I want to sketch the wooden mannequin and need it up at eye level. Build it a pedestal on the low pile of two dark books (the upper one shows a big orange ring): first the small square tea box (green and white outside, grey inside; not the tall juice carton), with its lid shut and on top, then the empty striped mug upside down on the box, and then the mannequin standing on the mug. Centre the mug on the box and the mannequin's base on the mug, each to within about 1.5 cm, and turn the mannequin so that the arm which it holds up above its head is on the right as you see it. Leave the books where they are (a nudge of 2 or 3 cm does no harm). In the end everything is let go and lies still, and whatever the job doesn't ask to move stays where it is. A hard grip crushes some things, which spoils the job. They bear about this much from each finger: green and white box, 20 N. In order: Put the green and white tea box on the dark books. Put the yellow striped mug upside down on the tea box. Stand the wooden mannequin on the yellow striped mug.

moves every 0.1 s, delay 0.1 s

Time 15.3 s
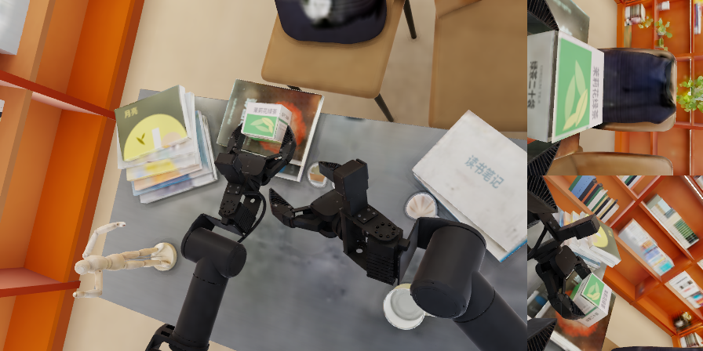C565 R426695281426537556565559548108e526692186 L401732321519533593598500480109e363693180

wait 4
L498496490
L496492481
R501498501 L497490471500501500500
R503496503 L499489466500503499500
R504496504501501500500 L500491467500503499500
R505495505501502500500 L508497470501507498500
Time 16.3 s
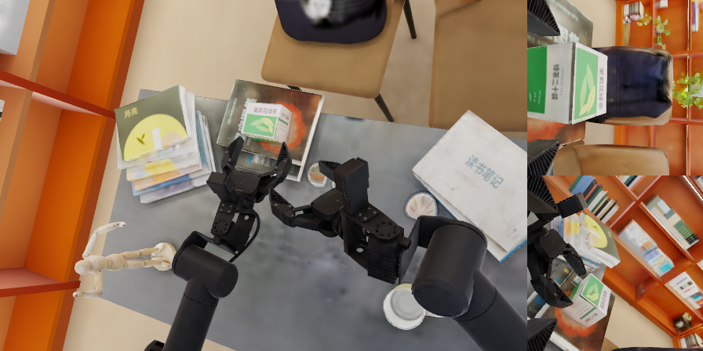C565 R426694282426536556565559548108e526691186 L400727310521532592598499478109e358690171

R505494504501502501500 L518502469502511496500
R506493505 L519505469501511496500
R505495504501502500500 L520507469501511497500
R505495504 L521506469502511497500
R504495504501501501500 L521508468501511497500
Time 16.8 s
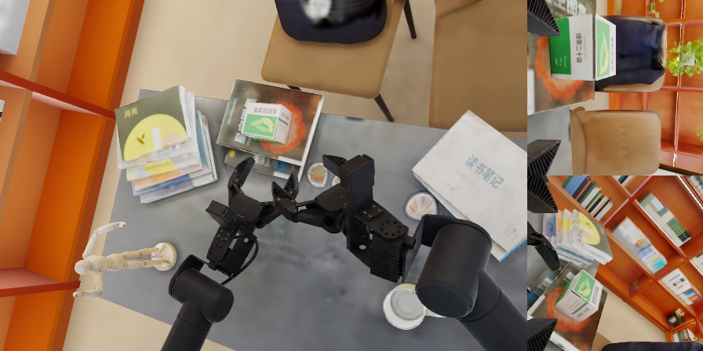C565 R429692284427535559566558547108e526691186 L409727295540526588592494460109e353685162

R503497503 L513506479500507498500
R503497502 L512505479501507499500
R503497502500501500500 L518503473502509498500
R503496503 L521507467501510498500
R502497502500501501500 L513505479500507499500
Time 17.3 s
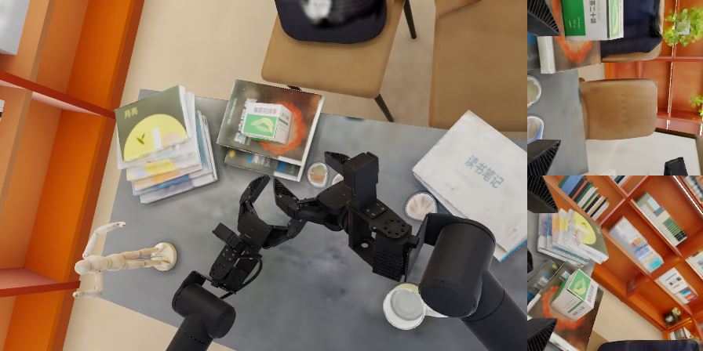C565 R431690285428534560566559547108e527691186 L419728280556521580583492444109e350682157

R502497503 L512505479500506499500
R502497502501501500500 L517503473501508499500
R503496503501502500500 L521506466501510499500
R502497502 L513504479501506499500
R501497501e504498501 L512504479500506499500
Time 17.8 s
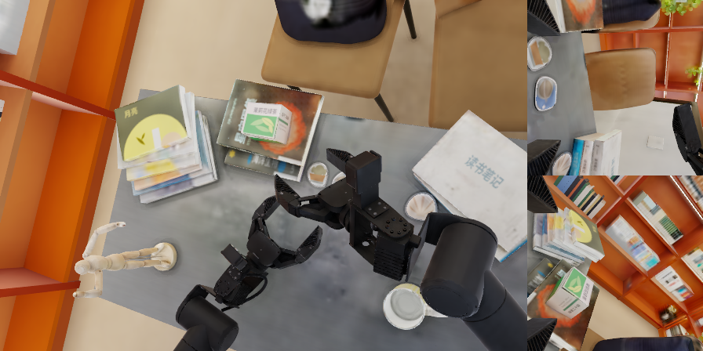C565 R432688286429533562567558546108e527691186 L426730268566519573575491434109e349680154

R502497502e505498501 L517502472501508499500
R502497502501501501500 L520504467501509499500
R502498501 L513504478500506499500
R502499500 L512503478500505500500
R502498501 L516502472502507500500
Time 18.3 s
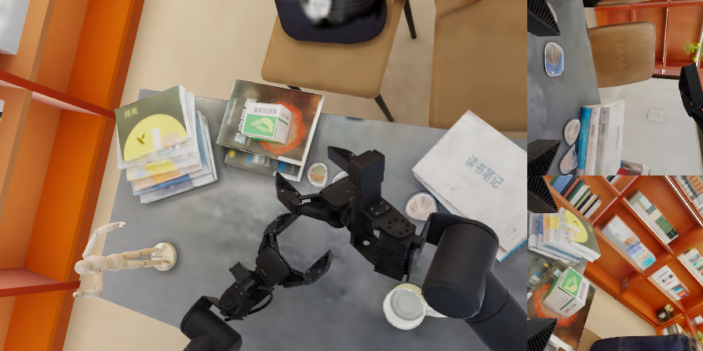C565 R433687287429532563567559546108e528691186 L432731257574516565567492426109e348678152

R503497502 L520503466501509499500
R502498502 L512503478500506500500
R503498502500501500500 L512502478501505500500
R503498502 L516500472502507500500
R503497503500501501500 L519503466501508500500
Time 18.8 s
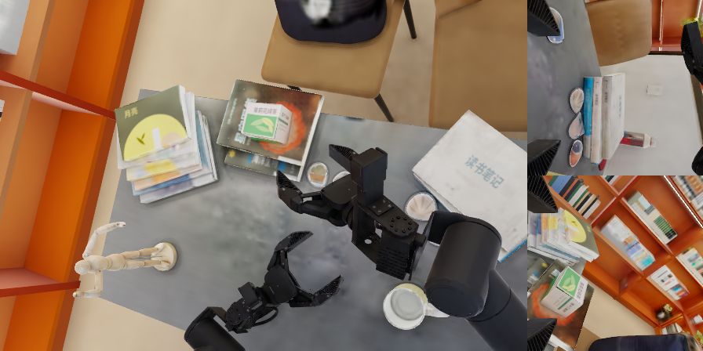C565 R434686288429531563567559545108e528691187 L440731244581514556558494418109e348677150

R502498502 L511502478500505500500
R502498502501501500500 L511502477500505500500
R503498502 L515500471501507501500
R503497501500501501500 L519501465501508501500
R502497501 L512499478501505500500
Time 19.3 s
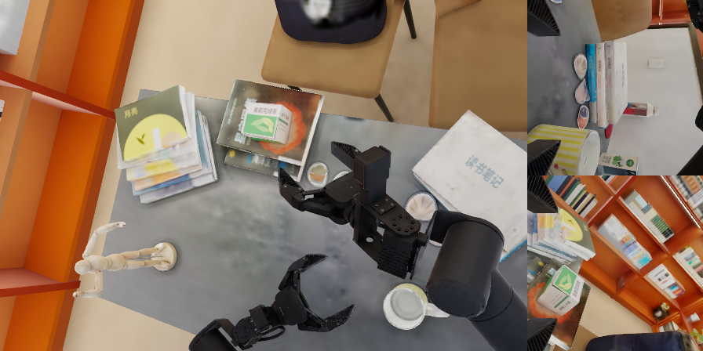C565 R435685289430530565567559545108e528691187 L448731228588514546547497412109e348675148

R502497501 L512499480501505500500
R503497502 L513500477501506500500
R503497503501501500500 L513500476501506500500
R503498503 L510501481501505501500
R502498501 L508501485500504501500
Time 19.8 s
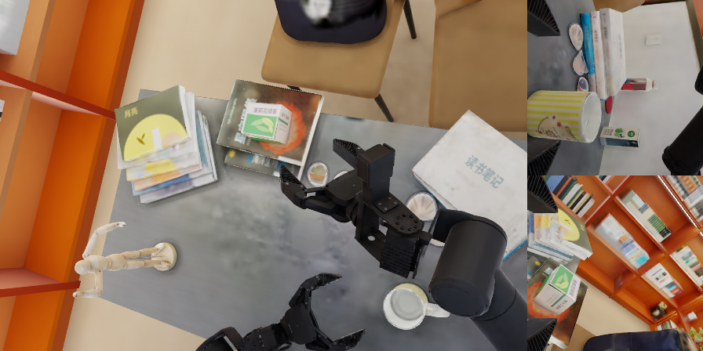C565 R436684290430530565567560544108e528690187 L453731218592513538539499408109e348675147

R501498500 L505500490
R502498501 L506500492500502500500
R503497502 L506500493501503500500
R503498502500501500500 L507500494501504500500
R502498502 L506500495501503500500
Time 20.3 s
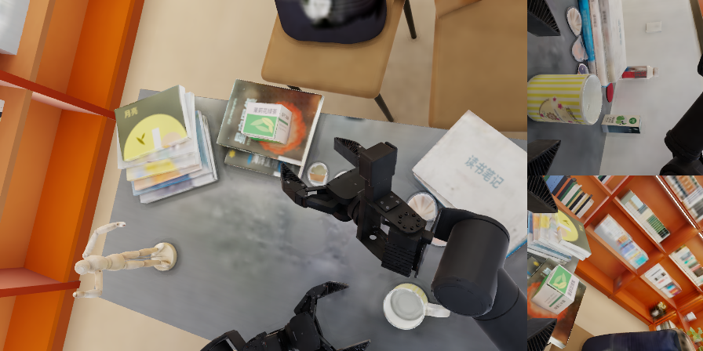C565 R437683290430529565567560544108e529690187 L456731214593513534534500406109e348675147

R502498502 L506500494500503500500
R502497502 L506500494500503500500
R502498502 L505500496
L503500498
hold
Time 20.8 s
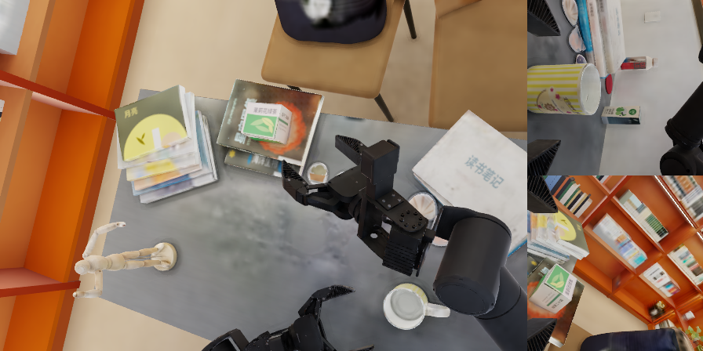C565 R438681291431529566567560544108e529690188 L458731212594513530531500405109e349676148

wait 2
L506508501
L512517503
L519516506501501500500
L523513509
L515507507
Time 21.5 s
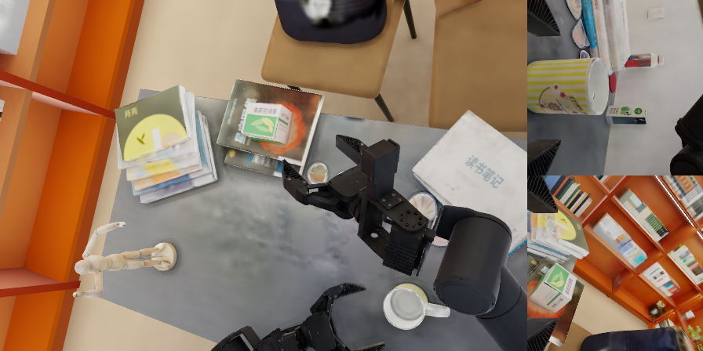C565 R438682291431529566567560544108e529690188 L465737214595513530530501405109e354681150

L513504505
L515503505
L517501505
L512501504
L509502503500500500486
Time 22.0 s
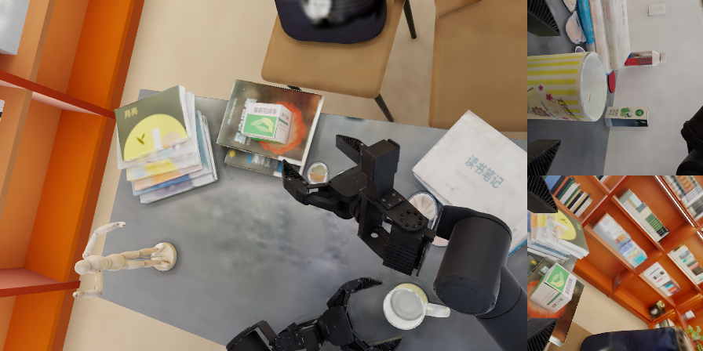C565 R438682291431529566567560544108e529690188 L472739216595513530530501404109e360685151

L507502503500500500486
L507502503500499500489
L507501503500499500495
L507501502
L507502503
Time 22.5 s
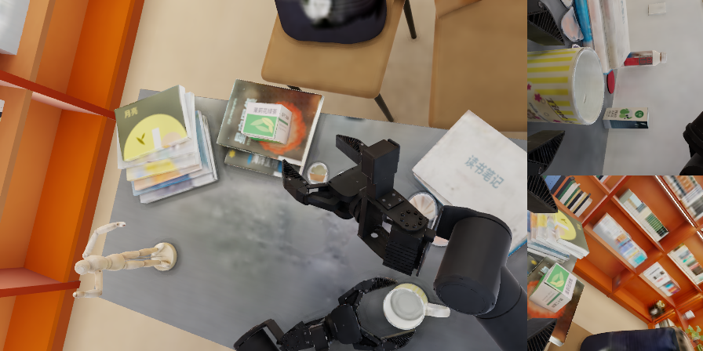C565 R438682291431529566567560544108e529690188 L476739217595512530530501405094e363686152

L504502502
L501501501500500500460
L500501500500500500460
L500500500500500500460
L500500500500500500460
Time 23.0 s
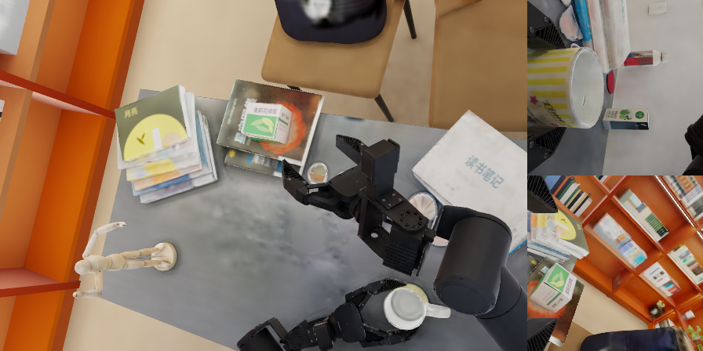C565 R438682291431529566567560544108e529690188 L477740218594513530530501405078e364687153

L500500500500500500460
L500500500500500500460
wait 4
L499490502501500501490
L498481504502500502490
L493476517508498502490
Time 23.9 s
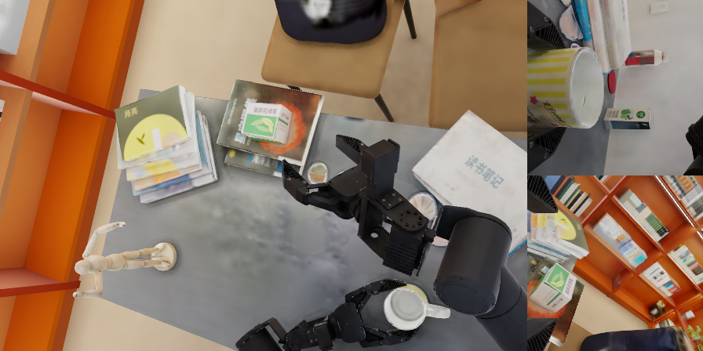C565 R438682291431529566567560544108e529690188 L477738218594514530530502405078e363686152

L489478528512496504490
L488483528511495504490
L488482528511496503490
L487484529511496504490
L485483534512496504490
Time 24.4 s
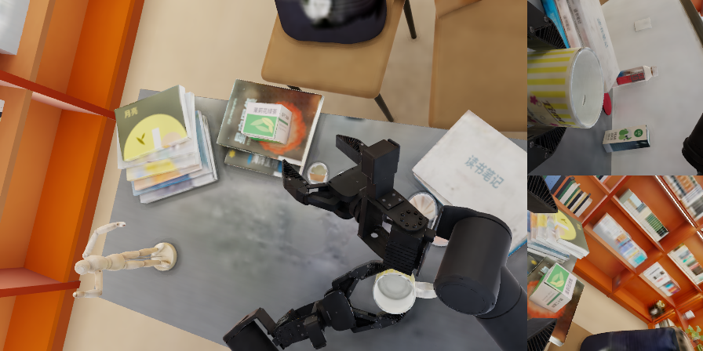C565 R438682291431529566567560544108e529690188 L472730230591515538535521409078e359685153

L485482533512496504490
L484483534512496506490
L486483531512496505490
L485482531512496505490
L485483531512497507490
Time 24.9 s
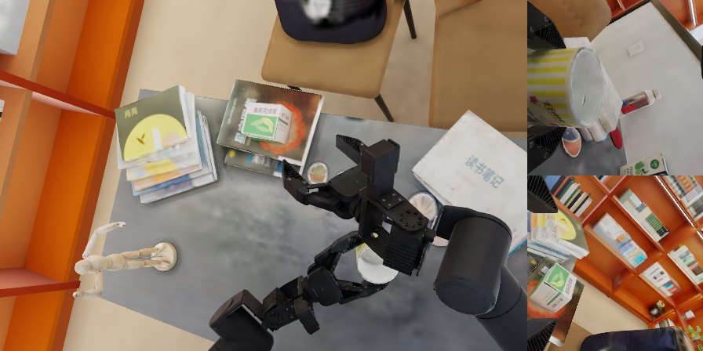C565 R438682291431529566567560544108e529690188 L464724247586515548537544418078e356685157

L486484529511497506490
L485484529512497506490
L483484530513497508490
L486485526510497506490
L487484525511497507490
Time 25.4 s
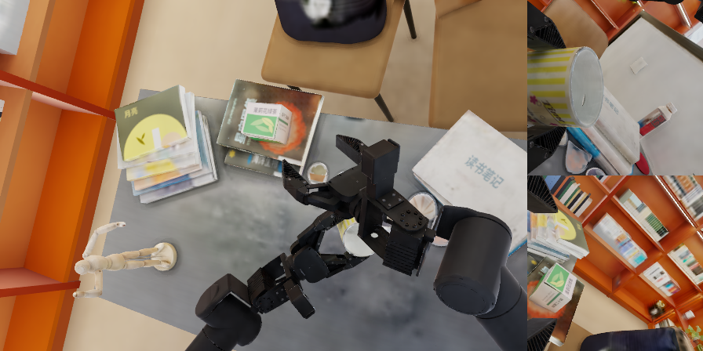C565 R438682291431529566567560544108e529690188 L457718261582517555534564431078e353685161

L484484528513497509490
L487485524510498506490
L486486524510498507490
L484485527512497511490
L487486521509498507490
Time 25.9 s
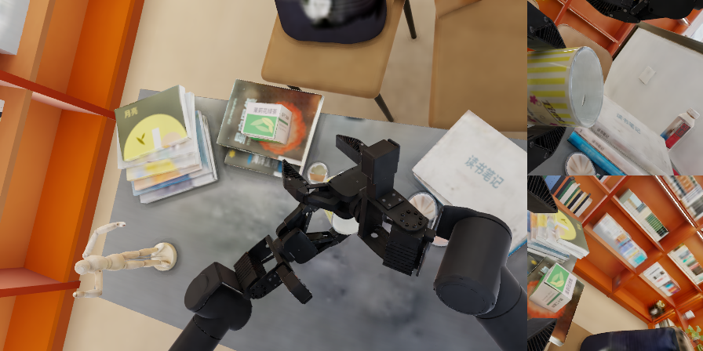C565 R438682291431529566567560544108e529690188 L449714273576519562524581446078e351685166

L489486519509498507490
L484486524512497511490
L481482529514497513490
L481482529514497513490
L482484527514497514490
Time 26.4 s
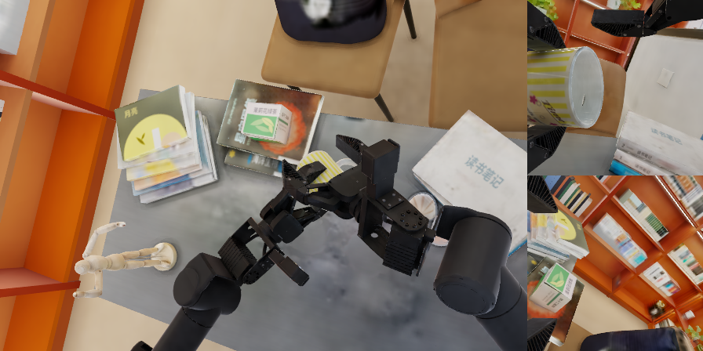C565 R438682291431529566567560544108e529690188 L442709285569521569508593464078e348685171

L483485525513497514490
L483484523513498514490
L483484523513498514490
L483485523513497514490
L484486521512497514490
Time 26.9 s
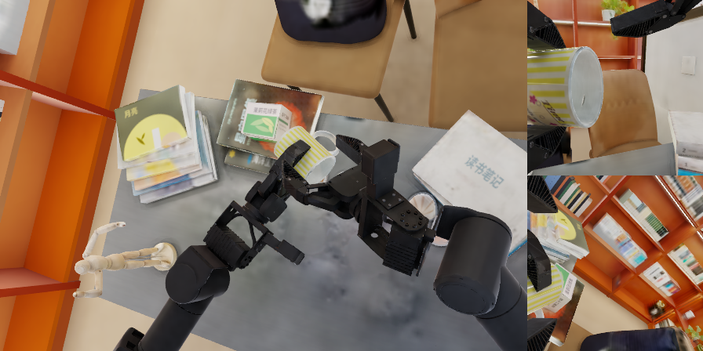C565 R438682291431529566567560544108e529690188 L433704297560521577483598486078e345684177

L485487519512497514490
L485486519512497514490
L485488517512497515490
L484489517512497515490
L485490516511497515490
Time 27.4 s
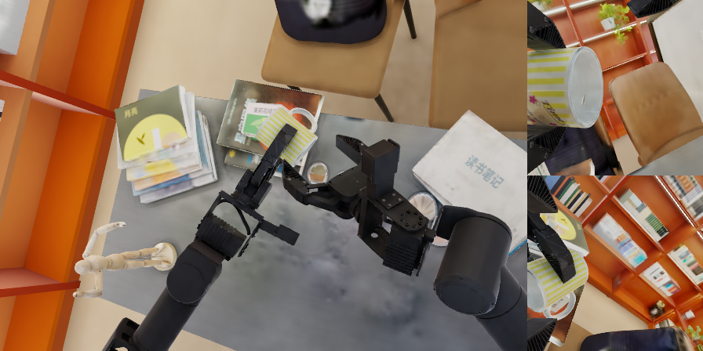C565 R438682291431529566567560544108e529690188 L425700305550520584457590504078e344683181

L485490516511497515490
L485490515511497514490
L485491514511497515490
L485491513511497515490
L486491513511497515490
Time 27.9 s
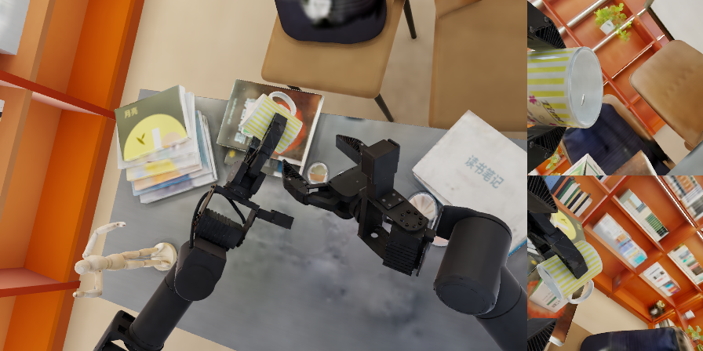C565 R438682291431529566567560544108e529690188 L418697313541515590434573518078e342681185

L486492512511496515490
L486492511511496515490
L487493510511497515490
L486492510511497515490
L487493509511497515490
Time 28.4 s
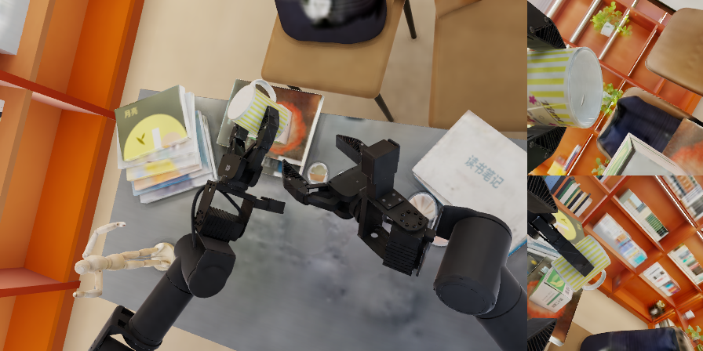C565 R438682291431529566567560544108e529690188 L411695317533508594416549525078e342681187

L487493508512497515490
L488495507511497514490
L489496506510497512490
L492495505507498508490
L494496504506498507490
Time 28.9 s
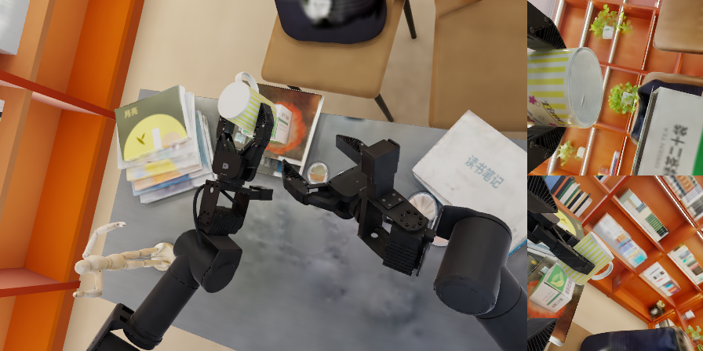C565 R438682291431529566567560544108e529690188 L406694321527497596406520527078e342681189

L493495504508498509490
L493496503508498510490
L493498503507498509490
L495499503507499508490
L497499502505499504490
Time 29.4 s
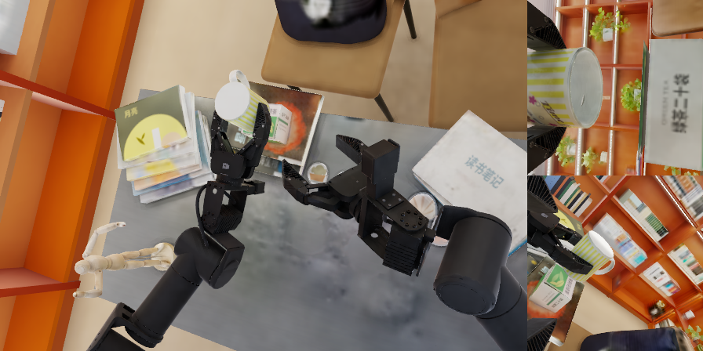C565 R438682291431529566567560544108e529690188 L403695322526490596403500526078e343682190

L499497501
L500495501
L499495501
L499495501
L500495501
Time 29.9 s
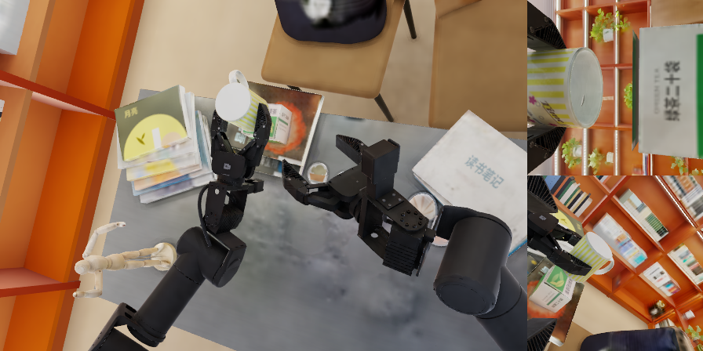C565 R438682291431529566567560544108e529690188 L402695322525489596403499525078e344682190

L500496501
L499497501
L499498500
hold
hold
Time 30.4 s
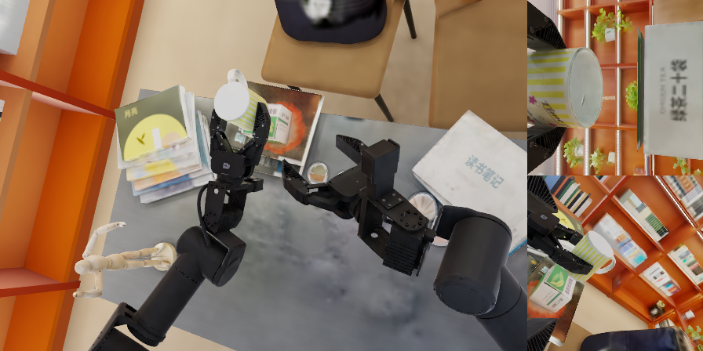C565 R438682291431529566567560544108e529690188 L402694322525488596403499525078e344683190

hold
L499507500
L499515500499501500490
L499522500
L499520500
L500514499
L501512499
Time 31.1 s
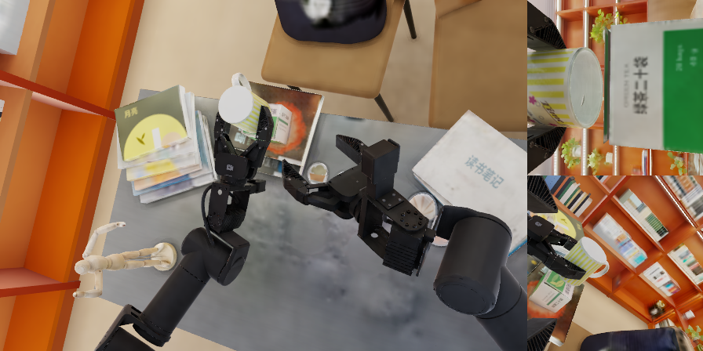C565 R438682291431529566567560544108e529690188 L401701322526488596403500526078e346684190

L501511500
L501511500
L501508500
L501508500
L502508500
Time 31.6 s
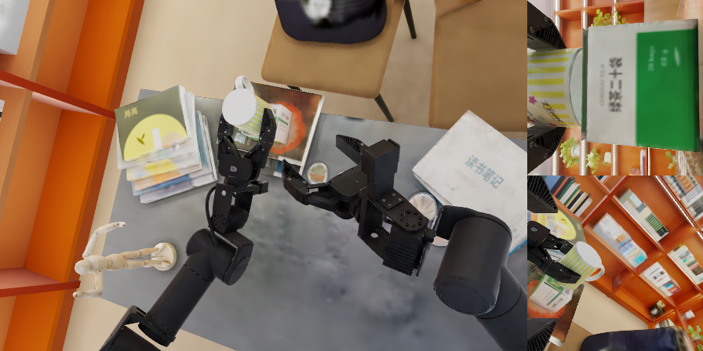C565 R438682291431529566567560544108e529690188 L401705322526488596403500526078e348685190

L501509500
L501507499
L501504499499500501532
L502502500500500500532
L502503500500500500528
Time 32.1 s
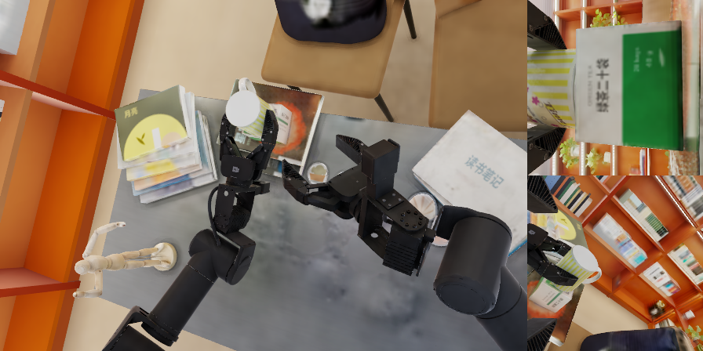C565 R438682291431529566567560544108e529690188 L401706322525487596403500526095e350686191

L501506499499500501513
L500506499
L500505499
L500504499
L500503499
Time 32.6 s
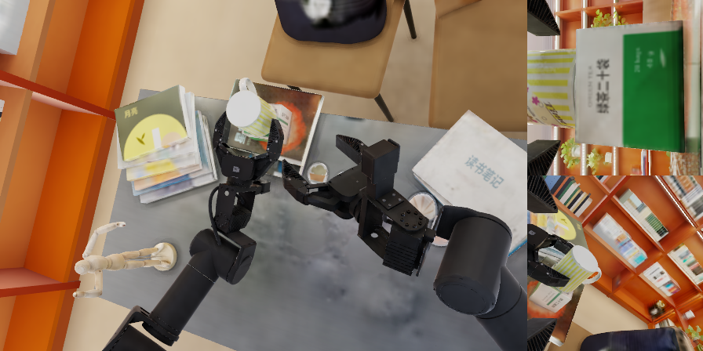C565 R438682291431529566567560544108e529690188 L402707322526488596403499526109e350686191

hold
hold
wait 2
L498501490
L495501479
L493501470498501500500
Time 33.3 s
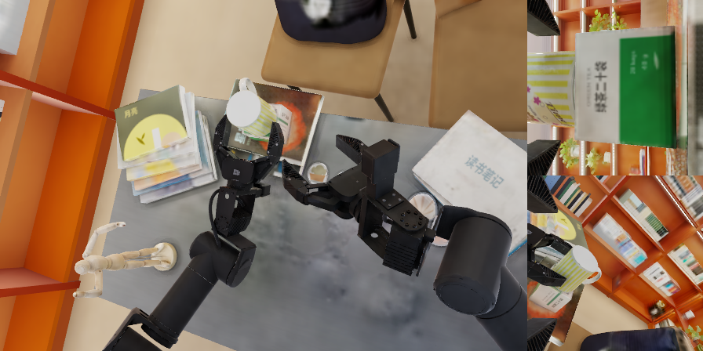C565 R438682291431529566567560544108e529690188 L401708318526488596403499526109e347685188

L492502466497501499500
L492503464496501500500
L496502478
L496504479495501499500
L494508473492502498500
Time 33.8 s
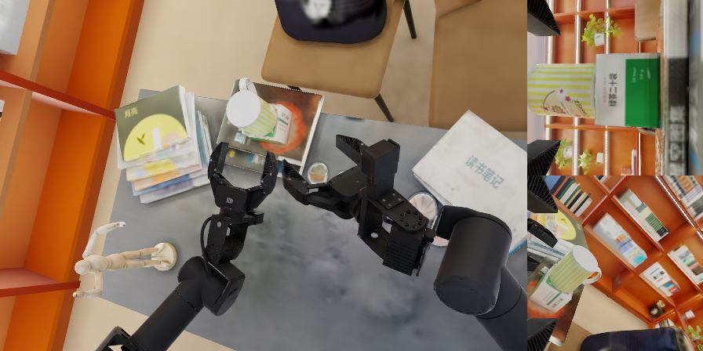C565 R438682291431529566567560544108e529690188 L397710305527494596404501527109e339679179

L494512466490503499500
L497507477493502500500
L497508477493502499500
L495510472491503498500
L494514466489503498500
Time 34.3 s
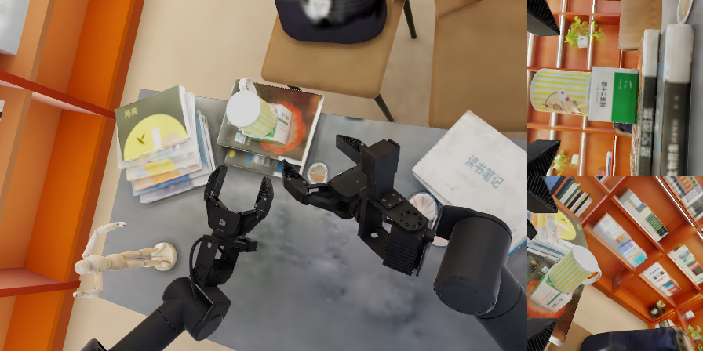C565 R438682291431529566567560544108e529690188 L394716289531510595405508530109e329668174

L497508477493502499500
L497508478493503499500
L494509473491503498500
L493512467489503498500
L496508477493502499500
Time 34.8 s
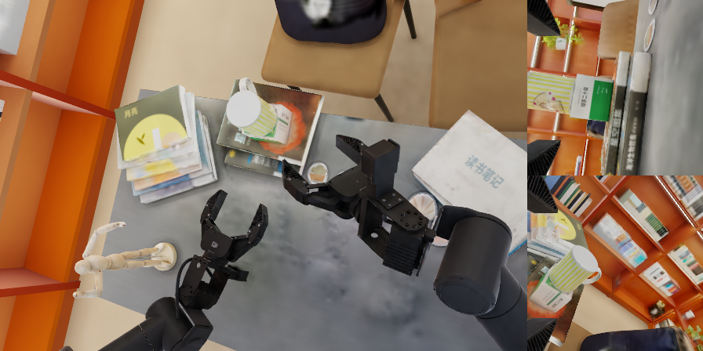C565 R438682291431529566567560544108e529690188 L390723275535525590407515532109e321655173

L496508478493503499500
L492510473491503498500
L491512467489504498500
L495508477492503498500
L495507477493502499500
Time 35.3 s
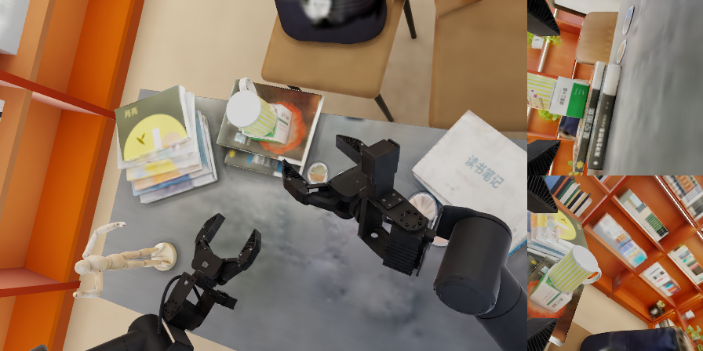C565 R438682291431529566567560544108e529690188 L386728263540538583409522534109e316642178

L491508471491502498500
L489512466489503498500
L494508476492503499500
L492506477492503499500
L488505472491503499500
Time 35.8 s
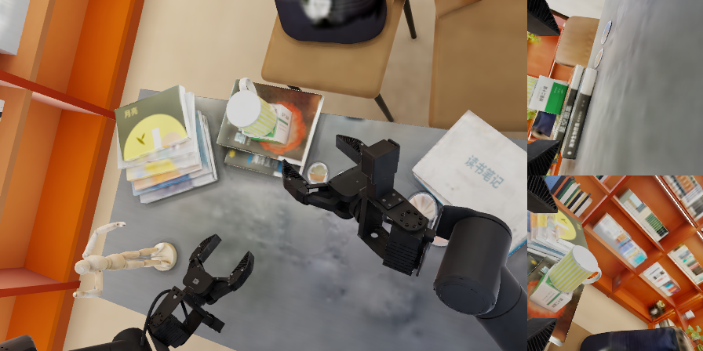C565 R438682291431529566567560544108e529690188 L382732251544548576410529534109e314633185

L485509467490503500500
L491506477493502499500
L487503478493502500500
L481501474492502500500
L479503469491503500500
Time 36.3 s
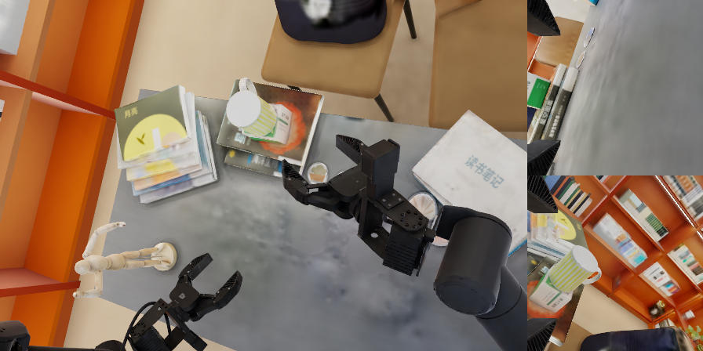C565 R438682291431529566567560544108e529690188 L373734237547559565412534533109e314625197

L486503479494502500500
L483499482495501502500
L478494480495501502500
L474494475493502502500
L482496483495501501500
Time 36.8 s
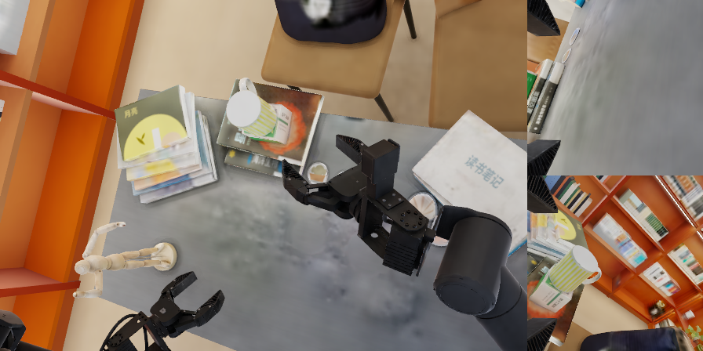C565 R438682291431529566567560544108e529690188 L362733226548567557412536531109e316619205

L481493487497501502500
L475488486498501503500
L470487484497501504500
L480491490498500502500
L473483492500500504500
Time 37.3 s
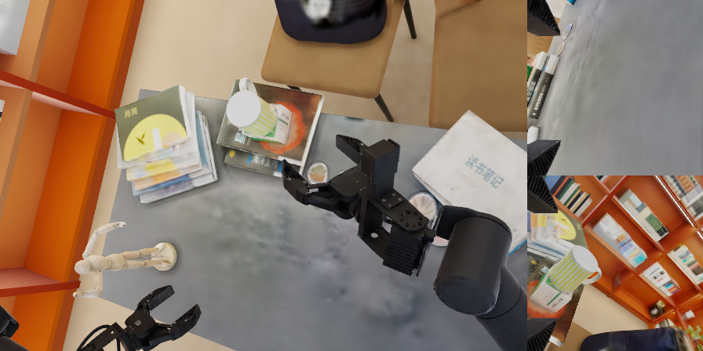C565 R438682291431529566567560544108e529690188 L351729219545572553411534531109e319613210

L460473492501500506500e503477498
L452467493502500508500e503472495
L452463501505499509500
L455461505507500509500
L457461507507500509500
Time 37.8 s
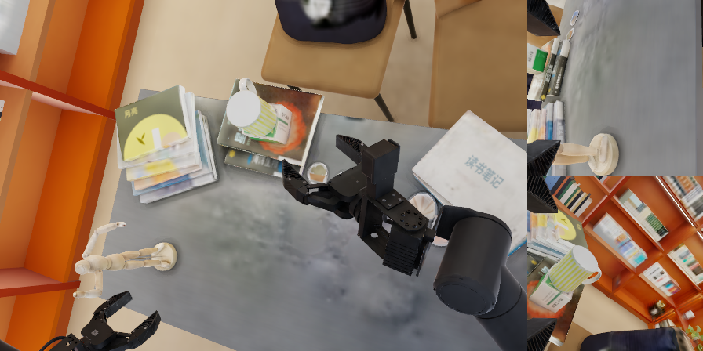C565 R438682291431529566567560544108e529690188 L329712218536573558408520532109e320603209

L459461512508499509500e505469486
L461459517510498509500e505466480
L468467520510498508500
L477475520508499507500
L490487513505500504500e503488491
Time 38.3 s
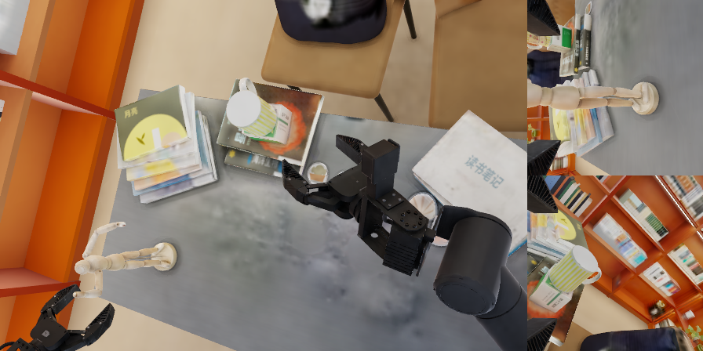C565 R438682291431529566567560544108e529690188 L313696224525569568405504532109e322592204

L498495505e501492492
L499498502
hold
hold
hold
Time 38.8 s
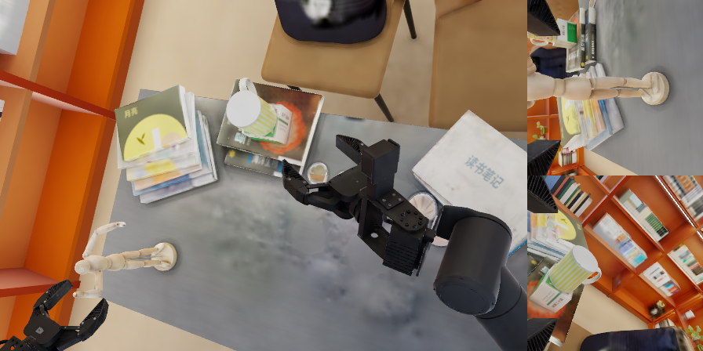C565 R438682291431529566567560544108e529690188 L311694227524567570405501532109e323590202

L501507507
L503514512
L506517517501501499500e497502492
L507517518e497499487
L504507516
L504506514
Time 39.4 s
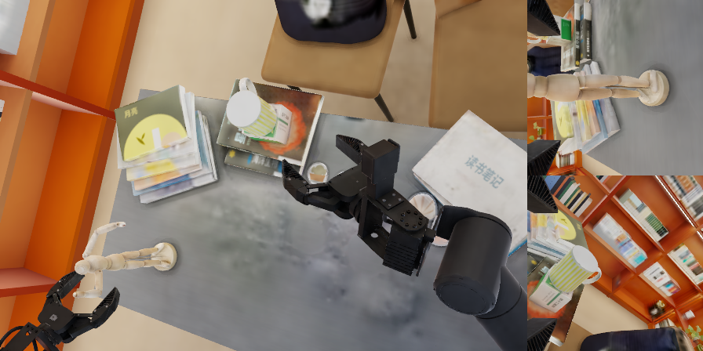C565 R438682291431529566567560544108e529690188 L313701232524567570405501532109e322591200

L504510512
L505510512e498500489
L504507508e498498487
L501503510502499500460
L502504507501500500460
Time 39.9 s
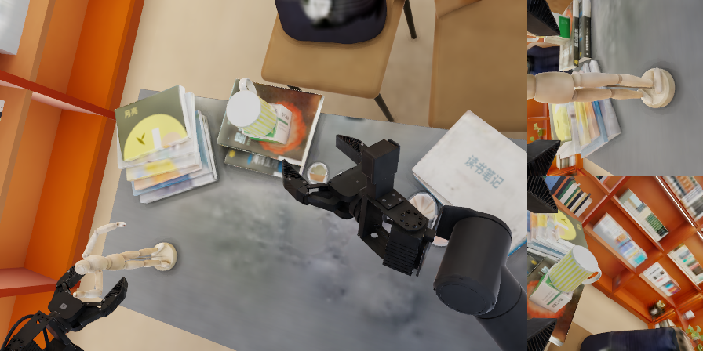C565 R438682291431529566567560544108e529690188 L314705238524567570405500532104e321591197

L503504507500500499464
L502504507500500499481
L504505506500500500495
L503504505
L502502502500500499460e499501495
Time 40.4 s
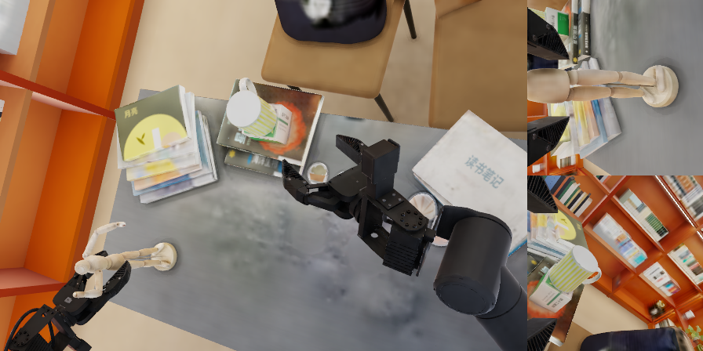C565 R438682291431529566567560544108e529690188 L315708240524567570405500532068e321592197

L502501501501500499460e499500494
L501500501501500500460
L500499501500500500461
L500499501500500500464
L500499501500500500464
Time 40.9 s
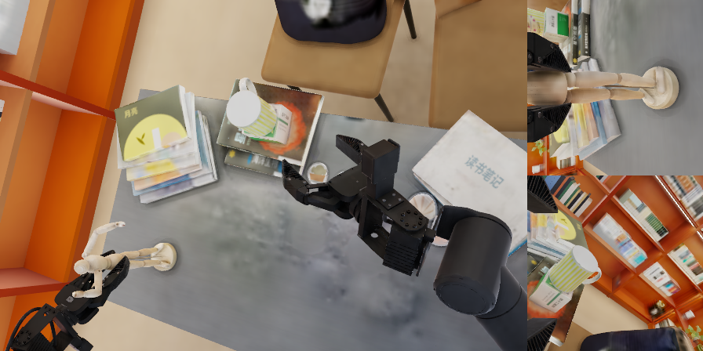C565 R438682291431530566567560544108e529690188 L315708240524567570405501532037e320592196

L501499501501500500464
hold
hold
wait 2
L500491500
L500482501500499500490
